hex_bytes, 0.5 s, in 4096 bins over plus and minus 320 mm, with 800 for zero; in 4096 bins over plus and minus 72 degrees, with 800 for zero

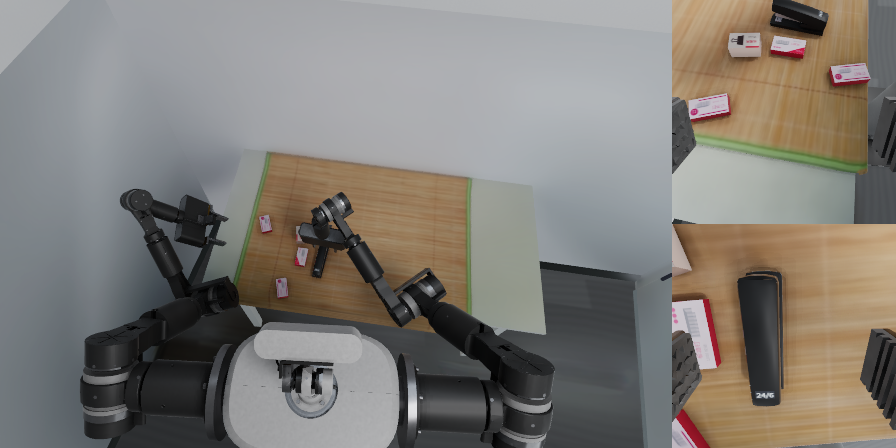R -33 1265 598, 4 99 15, 97 -1 -23, 69. L -360 1162 601, 71 71 3, 4 1 -100, 80. Camera 1383, 0 88 48, 100 0 0

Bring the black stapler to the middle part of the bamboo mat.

7C87DC84C8067CE7FF3D97FF800802800800800000
